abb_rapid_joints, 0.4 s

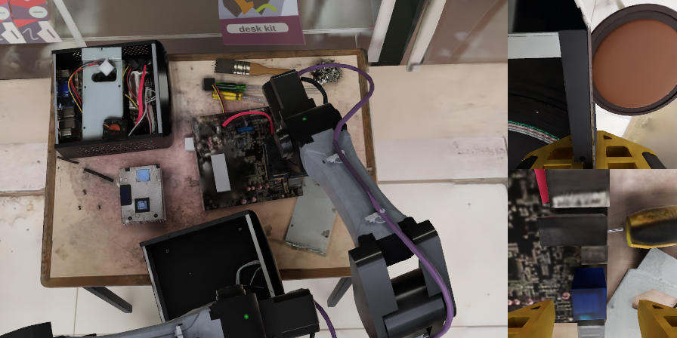R joints 25 110 81 -53 1 13, 350 -75 51, 12 3 -99, 20 -98 -1, 50. L joints -73 86 56 -61 1 -4, 69 -1 69, -1 0 -100, -94 -35 1, 3. Camera 54 -22 1052, 27 1 -96, 6 -100 0
T_ROB_R: MoveAbsJ [24.9,110.5,80.5,-53.0,1.2,13.0], vmax, fine, tool0;
T_ROB_R: g_MoveTo 50.0;
T_ROB_L: MoveAbsJ [-72.7,85.9,56.4,-60.9,0.6,-3.7], vmax, fine, tool0;
T_ROB_L: g_MoveTo 2.6;

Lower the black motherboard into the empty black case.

T_ROB_R: MoveAbsJ [24.8,112.7,78.5,-48.8,1.3,11.4], vmax, fine, tool0;
T_ROB_R: g_MoveTo 49.7;
T_ROB_L: g_MoveTo 0.0;
